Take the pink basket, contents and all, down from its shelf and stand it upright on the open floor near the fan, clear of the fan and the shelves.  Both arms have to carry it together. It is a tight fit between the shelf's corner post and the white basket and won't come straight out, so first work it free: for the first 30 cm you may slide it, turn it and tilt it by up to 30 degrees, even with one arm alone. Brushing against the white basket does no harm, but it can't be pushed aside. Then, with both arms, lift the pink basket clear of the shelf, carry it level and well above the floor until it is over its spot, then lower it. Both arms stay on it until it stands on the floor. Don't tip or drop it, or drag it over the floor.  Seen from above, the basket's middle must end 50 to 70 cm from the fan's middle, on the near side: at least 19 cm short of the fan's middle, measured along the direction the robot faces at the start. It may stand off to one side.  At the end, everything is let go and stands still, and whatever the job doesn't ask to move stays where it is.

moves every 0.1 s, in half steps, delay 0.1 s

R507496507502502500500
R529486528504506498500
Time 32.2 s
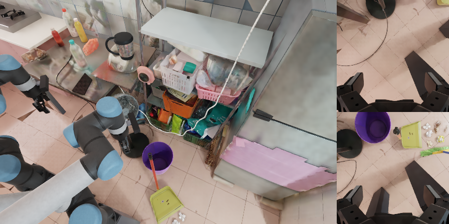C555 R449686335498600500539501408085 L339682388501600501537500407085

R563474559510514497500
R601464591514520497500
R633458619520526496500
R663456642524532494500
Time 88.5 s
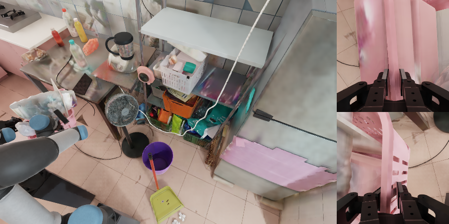C555 R326735389474586543566549443010 L274733391549567556555427539015

R470524503500492500490 L475520488500494498490
R470524503500492500490 L477518488500494500490
R470522503500492500490 L477518486500494500490
R470522503500492500490 L477518486500494500490
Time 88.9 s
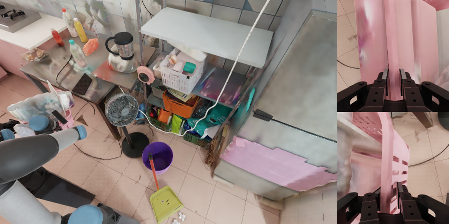C555 R322738390472586543568549446010 L269736390547567558554427542015

R470524503500492500490 L477520486500494498490
R470526503500492500490 L477520488500492500490
R472526502500492500490 L479520488502492500490
R472524502500492500490 L479520486500492500490
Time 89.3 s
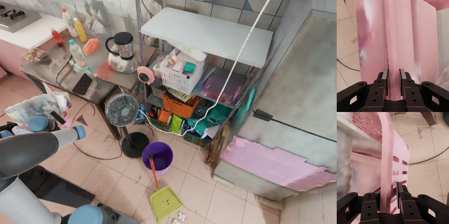C555 R317742390470586541570549449010 L264740388544567560552426544015

R472526500500492500490 L479522486500494498490
R472526500500492500490 L479522486500494498490
R472526500500492500490 L481522486500494500490
R472526502500492500490 L479520486500494500490
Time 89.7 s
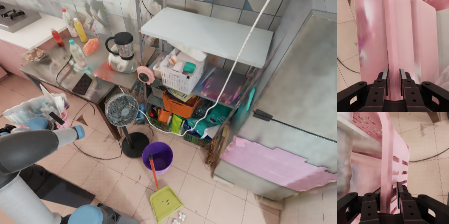C555 R313745390468586540573549452010 L260744385541566562549426546015

R472526502500492500490 L479520486500494500490
R474528500500492500490 L483524487500494498490
R478530500500492500490 L485526487500494500490
R478534500500492500490 L487528489500494500490
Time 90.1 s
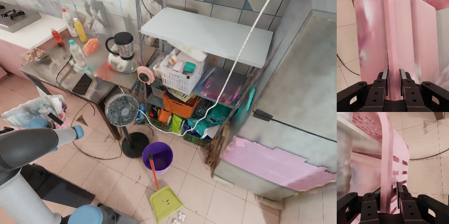C555 R309749391467586538575549455010 L257748383539567564547426548015

R478534500500492500490 L487528487500494500490
R478534500500494500490 L487528487500494500490
R478534498500494500490 L487528487500494498490
R478534498500494500490 L487528487500494500490
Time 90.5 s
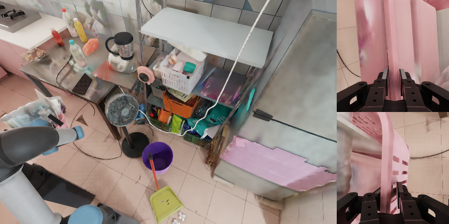C555 R305754391465586537576549458010 L254752382536567565546426550015

R478534498500492500490 L487528487500494498490
R482534498500492500490 L491528489
R486536497500494500490 L493530489500496498490
R488538497 L497532490
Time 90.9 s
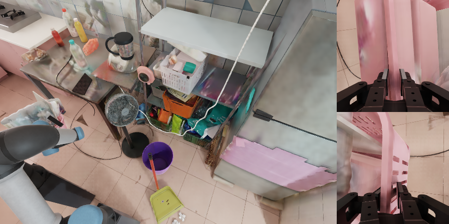C555 R303759391464586536578549461010 L251758380534567566544426552015

R488538497500496500490 L495532490500496500490
R488538499500494500490 L495532490500496500490
R488538497500494500490 L497532490
R488538497500494500490 L497532488500496500490
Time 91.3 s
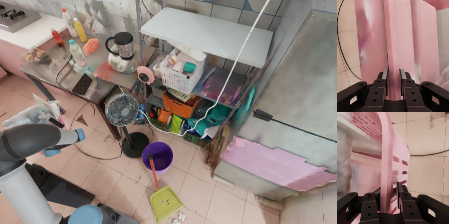C555 R301765391463586535579549463010 L250763378532567567543426553015

R488538497 L497532490500496500490
R490538497500496500490 L499532490
R493540495500496500490 L501532492500496498490
R495540494 L503534492
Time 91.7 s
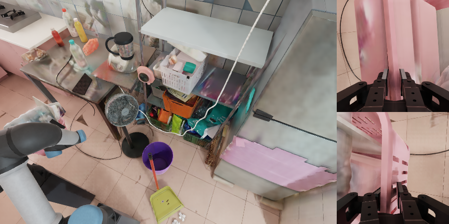C555 R300771391463586534580549465010 L249769377531567568542426553015

R495540494 L503534492
R495540494498496502490 L503534492
R496540496 L503532492500498500490
R496538496 L503532492
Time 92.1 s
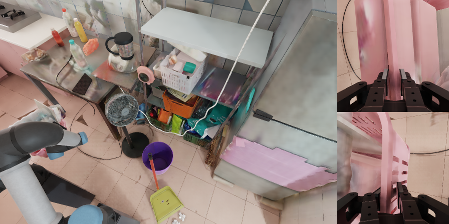C555 R300777390461586533580549466010 L249775376530567568541426554015

R496538496500498500490 L503532494
R498538496 L505532493500498498490
R498538496500496500490 L505532493
R500540496 L507534493
